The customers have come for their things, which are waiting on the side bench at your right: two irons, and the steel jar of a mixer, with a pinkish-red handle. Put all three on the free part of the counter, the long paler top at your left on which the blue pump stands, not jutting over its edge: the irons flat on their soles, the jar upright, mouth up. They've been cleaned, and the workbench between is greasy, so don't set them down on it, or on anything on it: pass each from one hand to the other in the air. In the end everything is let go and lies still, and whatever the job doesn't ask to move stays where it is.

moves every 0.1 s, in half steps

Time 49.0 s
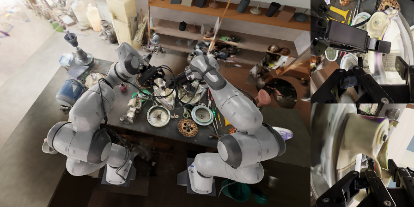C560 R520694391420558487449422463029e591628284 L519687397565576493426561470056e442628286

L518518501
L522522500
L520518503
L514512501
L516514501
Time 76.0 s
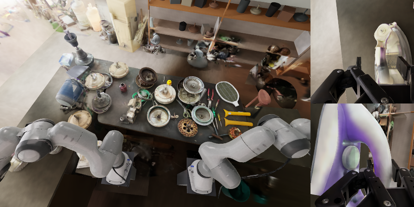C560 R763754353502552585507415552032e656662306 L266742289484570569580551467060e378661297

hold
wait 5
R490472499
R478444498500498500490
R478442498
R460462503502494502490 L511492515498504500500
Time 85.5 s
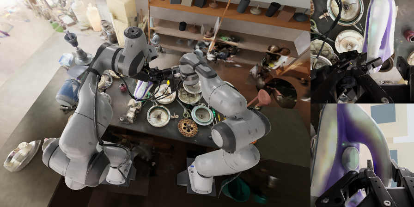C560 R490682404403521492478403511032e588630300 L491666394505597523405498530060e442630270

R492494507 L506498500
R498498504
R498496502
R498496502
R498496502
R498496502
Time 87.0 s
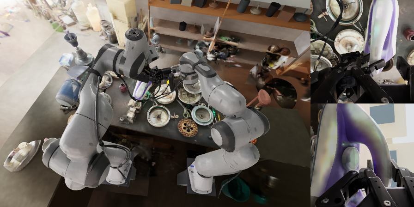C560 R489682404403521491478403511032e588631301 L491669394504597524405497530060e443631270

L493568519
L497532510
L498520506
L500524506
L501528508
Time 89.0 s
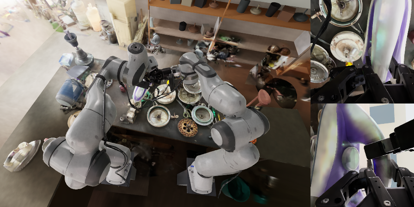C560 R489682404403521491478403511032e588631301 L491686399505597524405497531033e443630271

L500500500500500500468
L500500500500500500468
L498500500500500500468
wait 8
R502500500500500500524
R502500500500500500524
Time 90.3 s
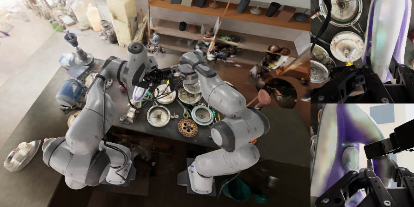C560 R489682404402520491479403511035e588631301 L491686399505597524405497531033e443630271

R502500500500500500524
R502506500500500498517
R500510500500500498509 L504494502
R500508500 L504494502
R500504500 L502496500
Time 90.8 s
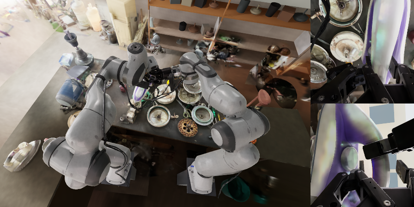C560 R489682404403521492479403511056e588630301 L491686399505597524405497531032e443630271

R498504500
hold
hold
hold
hold
R530494504
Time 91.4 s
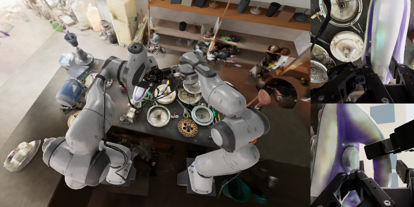C560 R490682404403521492478403511056e588630300 L491686399505597524405497531032e443630271

R561488506
R576482503
R568482499 L484498499500494500490
R562486500 L466496500500488498490
R564486501 L458496499502488498490
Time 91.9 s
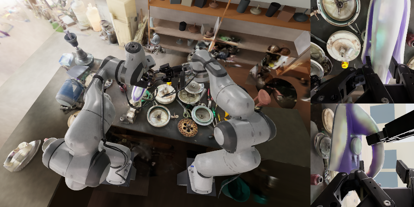C560 R507678406403521492478403511056e591630298 L486685399504597525403498525032e443631270

R568486501 L456498499502486498490
R564486501 L456500497502484500490
R536490499 L440496500502480498490
R510494499 L432496497500478498490
R492500497 L434496497500480498490
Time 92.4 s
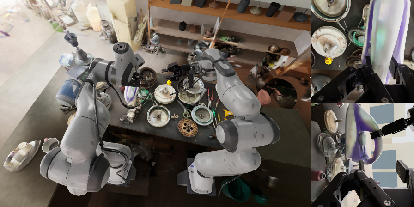C560 R517676407403521492478403511056e593629297 L471684399501597526400499507032e443632264

L436498497502478498490
L434496497502476498490
L429498495502478498490
L433498493502478498490
L433500493502476498490
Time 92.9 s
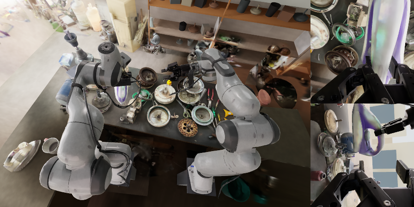C560 R517676407403521492478403511056e593629297 L453683397497596527401501485032e444634260

L433498491502476500490
L433498491502478500490
L433500489502476498490
L433502489502476498490
L433502487502478500490
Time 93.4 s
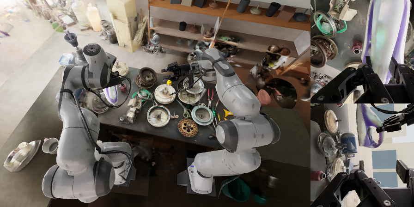C560 R517676407403521492478403511056e593629297 L437683395493596527406503465032e446636257

L435502487502476500490
L435502487504476498490
L433502485504476498490
L433504483504476500490
L435504483502476500490
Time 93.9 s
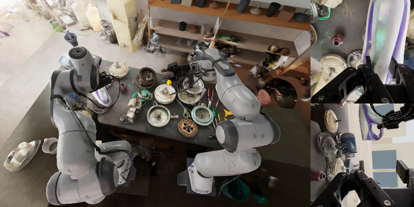C560 R517676406403521492478403511056e593629297 L417683390487595527419505442032e450637255

L437506482502476500490
L434506481502474500490
L436506480504476500490
L438506478504476500490
L438508476504474500490
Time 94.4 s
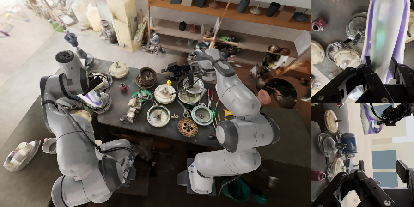C560 R517676406403521492478403511056e593629297 L400684384481595525435507424032e454637255

L436508474502474500490
L438508476504476502490
L440510474504476502490
L440512472504476500490
L440512470502476500490
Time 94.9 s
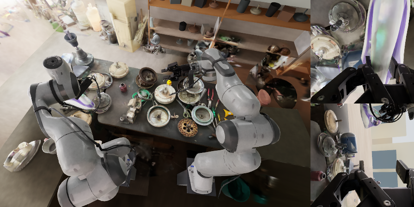C560 R517676406403521492478403511056e593629297 L384686376475594522455509411032e458638256

L440510470502474502490
L442512472502474502490
L444514468504474502490
L441514466504474502490
L443516464502476502490
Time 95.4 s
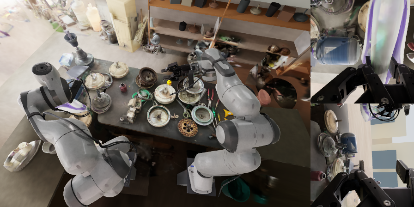C560 R517676406403521492478403511056e593629297 L368689366470594517479511403032e461637259

L445516466502476502490
L443516464502474502490
L445516462502474502490
L447518462502476502490
L449518459502476502490
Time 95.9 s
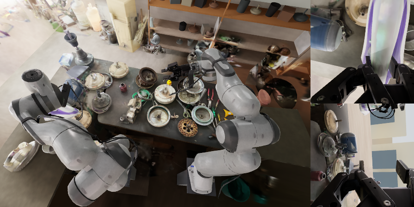C560 R517676406403521492478403511056e593629297 L354693355465593511503513401032e463635263

L449518457502476502490
L451518457502476502490
L451518459502476504490
L453522455502476504490
L453520455502476504490
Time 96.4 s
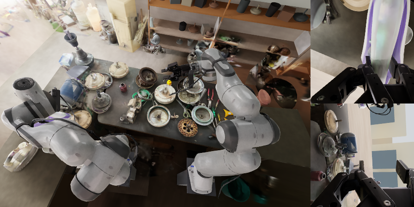C560 R517676406403521492478403511056e593629297 L343697344462592504524514404032e463634267

L455520453502476502490
L455520453500476502490
L457522455500476502490
L457522453502476504490
L458522451502478504490
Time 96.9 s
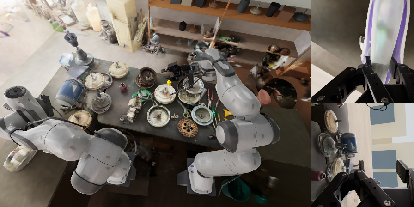C560 R517676406403521492478403511056e593629297 L330703329460592496548517414032e460632273

L458522449500478504490
L460524449500478502490
L460524451500476502490
L462522449500478502490
L464522448500478504490
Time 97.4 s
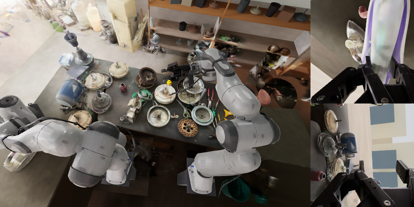C560 R517676406403521492478403511056e593629297 L321709314461591487566518427032e456630279

L464522448500478504490
L464524446500478504490
L464524446500478502490
L466526446500480502490
L468524444500480502490
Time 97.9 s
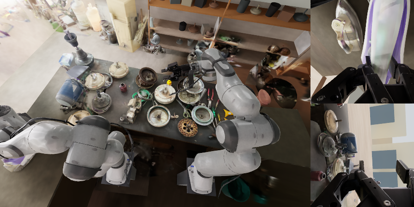C560 R517676406403521492478403511056e593629297 L312715299462590479579520443032e449628283

L468524444500480504490
L470526444498478504490
L470526444498478502490
L472526444498480502490
L472524442500480502490
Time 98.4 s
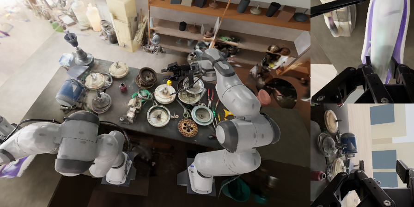C560 R517676406403521492478403511056e593629297 L305722284466589471589522460032e440628287

L474526444500480504490
L474530444500482502490
L474532446498482502490
L476530448498482502490
L479538453500482502490
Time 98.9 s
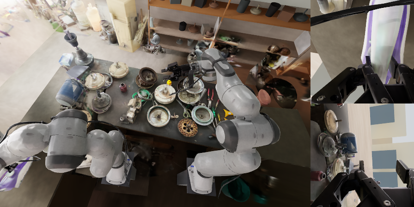C560 R517676406403521492478403511056e593629297 L299729269470589465595523477032e429629289

L481548457502484502490
L486544467502488502490
L486550479504490502490
L491556485506488502490
L493558484506490502490
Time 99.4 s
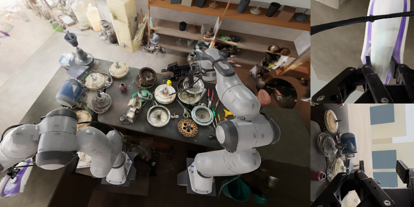C560 R517676406403521492478403511056e593629297 L296743261473589464596525490032e418631291

L495560492504494502490
L498554502506496502490
L502556504506498502490
L500548500504498502490
L502522498
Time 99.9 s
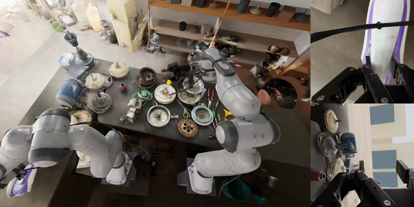C560 R517676406403521492478403511056e593629297 L296756260473590466596526494032e410635293

L500516502502498500490
L500518502
L502526502504500502490
L500522500
L502516498
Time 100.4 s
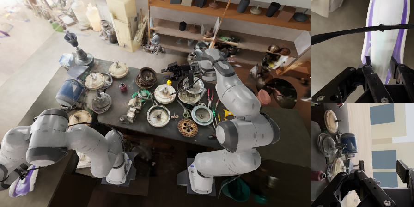C560 R517676406403521492478403511056e593629297 L296760261473591468596527496032e407636294

L502514500502498500490
L500516502
L500518502
L500510502
L502504500
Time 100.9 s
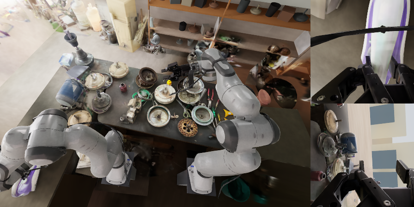C560 R517676406403521492478403511056e593629297 L296763261473591468596527497032e405637294

hold
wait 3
L502506502
L502512502
L500514500
L498516498
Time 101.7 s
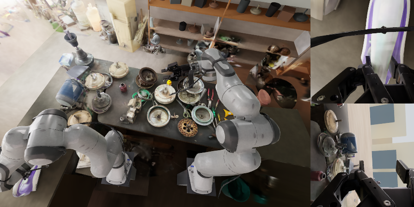C560 R517676406403521492478403511056e593629297 L296765261473591468596527497032e404637295

L498516498
L498514500
L498514500
L498514500
L498514498
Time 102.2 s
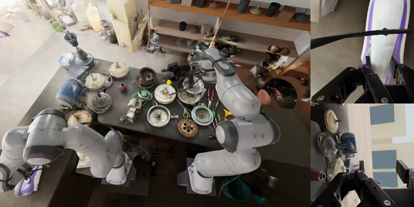C560 R517676406403521492478403511056e593629297 L296768261473591468596527497032e402639295

L498514498
L498514498
L498512500
L498514500
L498516500
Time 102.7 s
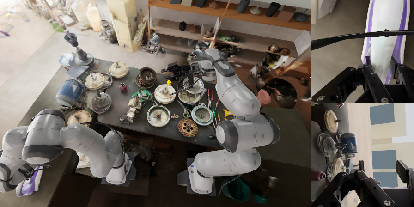C560 R517676406403521492478403511056e593629297 L296770261473591468596527496032e400640296

L498520500
L500524498
L500500500
L500500500
hold
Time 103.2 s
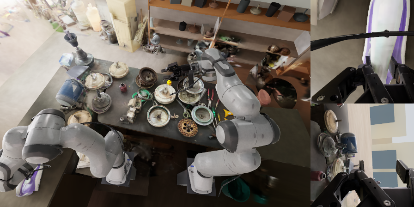C560 R517676406403521492478403511056e593629297 L296771261473591468596527496032e400640296

hold
hold
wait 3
L500500500500500500528
L500500500500500500528
L500500500500500500528
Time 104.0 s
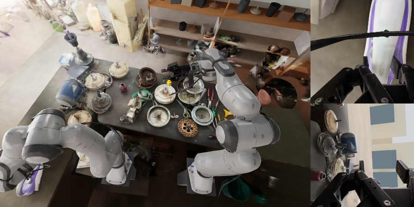C560 R517676406403521492478403511056e593629297 L296770261473591468596528497045e400640296

L504506500500500500520
L504506502500500500511
hold
hold
hold
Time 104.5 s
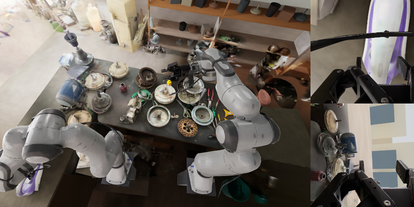C560 R517676406403521492478403511056e593629297 L296770261473591468596528497060e400640296

hold
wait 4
L502494502
L504486504
L511470509
L517458513
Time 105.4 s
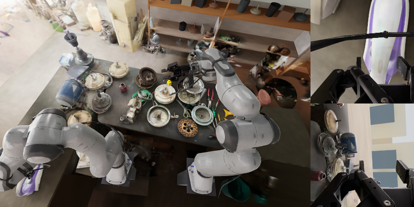C560 R517676406403521492478403511056e593629297 L297767262472591468596528497060e403638296

L517452515
L515452513
L515432515500500498511
L519408517500500498511
L515398511500500498524
